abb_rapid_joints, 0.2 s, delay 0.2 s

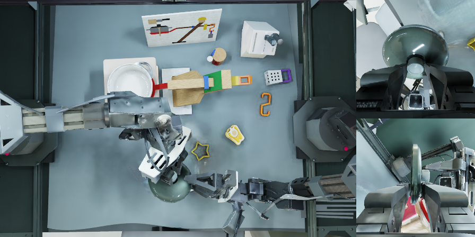R joints 36 18 46 46 -79 -80, -128 -28 168, 15 98 9, 47 -15 87, 16. L joints 5 19 -6 -42 79 -136, -112 10 191, -66 -6 -75, 65 -54 -53, 25. Camera 0 2 848, 5 -1 -100, -1 -100 1
T_ROB_R: MoveAbsJ [35.9,18.4,46.4,46.3,-78.8,-79.8], vmax, fine, tool0;
T_ROB_R: g_MoveTo 15.9;
T_ROB_L: MoveAbsJ [4.7,19.2,-6.2,-42.4,79.3,-135.9], vmax, fine, tool0;
T_ROB_L: g_MoveTo 25.3;

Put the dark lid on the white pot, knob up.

T_ROB_R: MoveAbsJ [35.8,18.6,46.3,46.1,-78.9,-79.7], vmax, fine, tool0;
T_ROB_R: g_MoveTo 37.5;
T_ROB_L: MoveAbsJ [4.6,18.9,-5.8,-42.4,79.5,-135.9], vmax, fine, tool0;
T_ROB_L: g_MoveTo 0.0;
